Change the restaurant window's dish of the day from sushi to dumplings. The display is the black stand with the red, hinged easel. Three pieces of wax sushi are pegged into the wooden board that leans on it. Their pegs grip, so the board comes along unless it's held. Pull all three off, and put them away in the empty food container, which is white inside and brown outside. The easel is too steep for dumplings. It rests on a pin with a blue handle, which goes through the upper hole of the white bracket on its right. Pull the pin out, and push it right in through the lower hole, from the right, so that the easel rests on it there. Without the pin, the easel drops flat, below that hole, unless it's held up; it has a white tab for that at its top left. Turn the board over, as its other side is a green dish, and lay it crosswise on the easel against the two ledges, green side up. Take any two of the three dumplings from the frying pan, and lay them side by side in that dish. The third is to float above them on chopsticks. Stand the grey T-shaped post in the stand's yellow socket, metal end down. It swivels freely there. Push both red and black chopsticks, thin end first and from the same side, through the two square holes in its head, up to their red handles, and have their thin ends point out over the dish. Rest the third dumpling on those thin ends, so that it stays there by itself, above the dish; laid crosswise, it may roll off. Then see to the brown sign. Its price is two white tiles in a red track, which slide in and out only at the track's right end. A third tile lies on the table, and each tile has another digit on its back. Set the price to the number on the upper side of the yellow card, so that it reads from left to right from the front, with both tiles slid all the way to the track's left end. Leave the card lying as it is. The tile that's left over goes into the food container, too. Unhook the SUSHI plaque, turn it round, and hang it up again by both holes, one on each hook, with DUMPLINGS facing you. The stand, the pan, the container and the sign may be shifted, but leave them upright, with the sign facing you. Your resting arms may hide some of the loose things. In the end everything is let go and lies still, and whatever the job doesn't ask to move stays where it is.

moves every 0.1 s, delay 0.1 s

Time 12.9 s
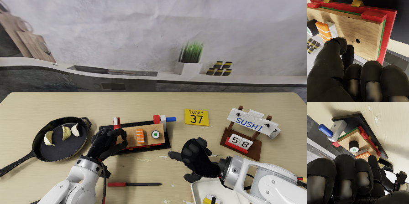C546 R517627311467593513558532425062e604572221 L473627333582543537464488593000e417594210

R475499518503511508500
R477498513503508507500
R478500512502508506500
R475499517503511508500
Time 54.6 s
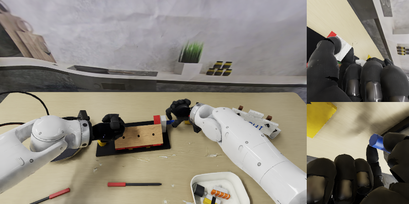C546 R513641361457589485519493402033e568577258 L460625350490565576599500513010e393567245

R509481502 L499510509487500499494
R509485504 L499506506492500499494
R507487503 L500506505493500499494
R508486502 L500507505492500499494
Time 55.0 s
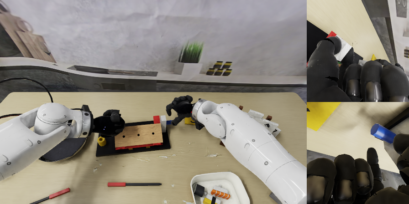C546 R516634361456589485520493402035e571576258 L459628353492576564599499513010e397567252

R509485503 L499506505493500500494
R506489503 L500505503494500500494
R504495502 L500506503493500499494
R503498501 L500506504493500499494
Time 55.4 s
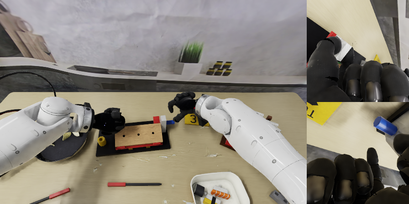C546 R517631362456589485520494402035e573576257 L459630354493581558599500513010e401566255

R503499501 L499507504492500499494
R503500501 L500506503493500500494
R503501501 L500505503494500500494
R503501501 L500505503494500499494
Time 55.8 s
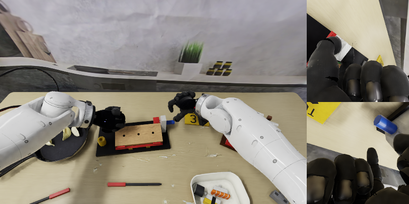C546 R517631362456589486520494402035e573576257 L459632356494586550599500513010e405565259

R503501501 L500504502496500500526
R503501501 L500501501499500500526
R503501501 L500500499500500500515
R502500501 L501501498
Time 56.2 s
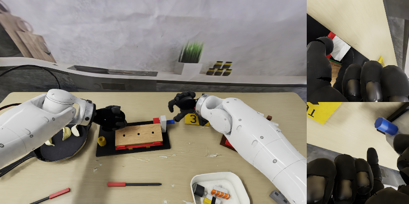C546 R518631362456589485520494402035e573576257 L458632357494588548599500513028e407564261

L502501498
L503501498
L503501498
L503501498
L502501497
L502501498
L501501498
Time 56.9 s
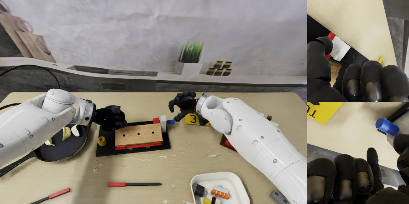C546 R518631362456589486519494402035e574576257 L459633356494588547599500513028e406564261

L501501498
L501501498
L501501498
L501501499
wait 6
R494488495502501497507 L501485495499499499500
R488476490505502494507 L501469491498498497500
R476477483509501491515 L499471491496495492505
R471486478510501488513 L498482492493492488505
